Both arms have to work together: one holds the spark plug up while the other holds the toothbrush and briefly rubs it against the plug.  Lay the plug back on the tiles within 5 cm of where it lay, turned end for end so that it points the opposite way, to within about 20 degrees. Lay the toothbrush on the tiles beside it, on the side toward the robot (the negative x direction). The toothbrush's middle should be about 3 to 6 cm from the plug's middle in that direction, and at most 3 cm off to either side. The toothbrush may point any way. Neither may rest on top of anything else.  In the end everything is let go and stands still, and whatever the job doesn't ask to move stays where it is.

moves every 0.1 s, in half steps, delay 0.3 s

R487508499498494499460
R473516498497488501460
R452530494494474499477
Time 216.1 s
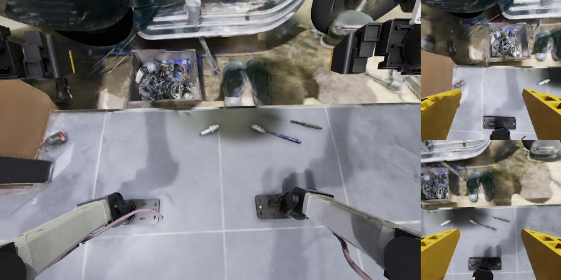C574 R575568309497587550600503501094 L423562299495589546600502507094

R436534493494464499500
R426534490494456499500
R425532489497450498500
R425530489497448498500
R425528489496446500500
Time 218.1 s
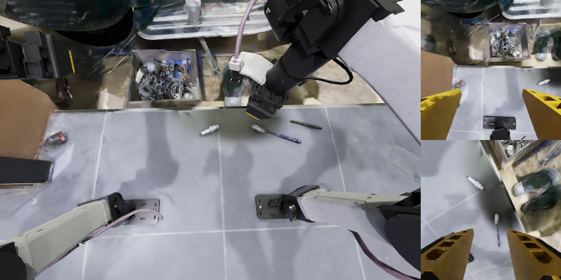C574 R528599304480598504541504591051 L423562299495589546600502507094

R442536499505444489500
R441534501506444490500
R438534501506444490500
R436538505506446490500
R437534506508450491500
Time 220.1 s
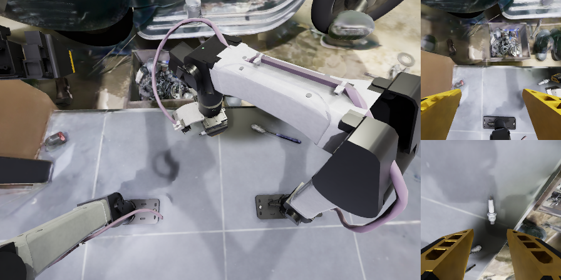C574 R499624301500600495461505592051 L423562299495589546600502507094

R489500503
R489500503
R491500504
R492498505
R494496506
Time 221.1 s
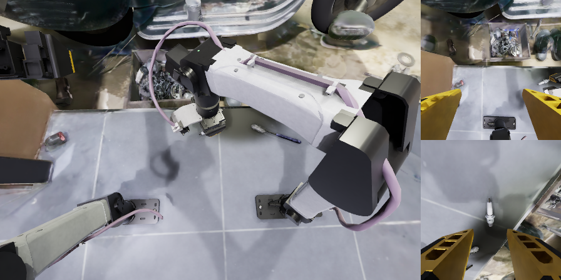C574 R497624301501600496458504591051 L423562299495589546600502507094

hold
R497508498
R494520494500498500500
R491542488498496499500
R497560479496494495500
R509560475493496493500
R516558477491498492500
R518550483493500493500
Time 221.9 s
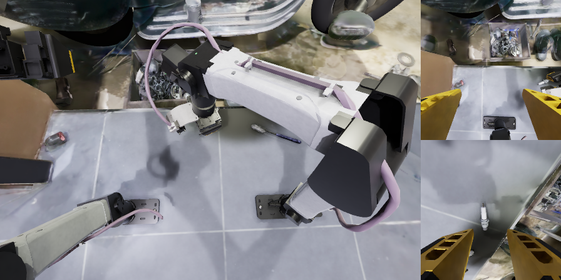C574 R493626302497600500457499590051 L423562299495589546600502507094

R518550483493500493500
R519542481493500493500
R518536483493500493500
R517534484494500494500
R517536484493500493500
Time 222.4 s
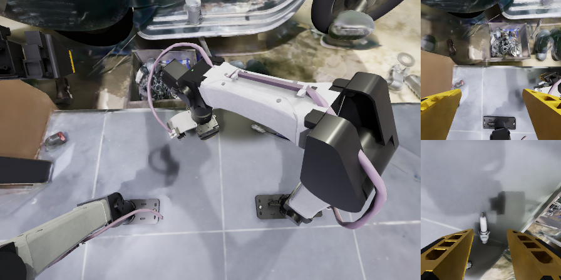C574 R493634301498600499455500589051 L423562299495589546600502507094

R521538482493500493500
R519538481493500493500
R519536481493500493500
R519532481493500493500
R519526481493500493500
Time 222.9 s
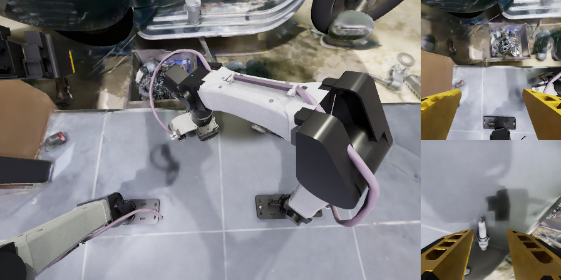C574 R492637301498600499455500589051 L423562299495589546600502507094

R518522483494500494500
R518520483494500494500
R518520483494500494500
R518518483493500493500
R513514487494500494500
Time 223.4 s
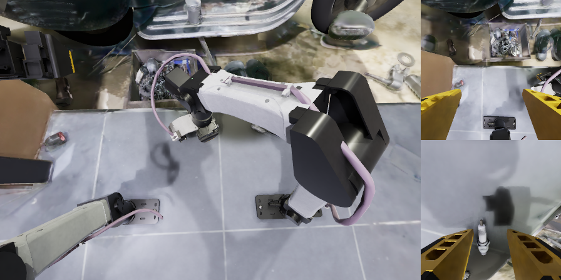C574 R492639301498600499455500589051 L423562299495589546600502507094

R510508492
R506504494
R505502496
hold
hold
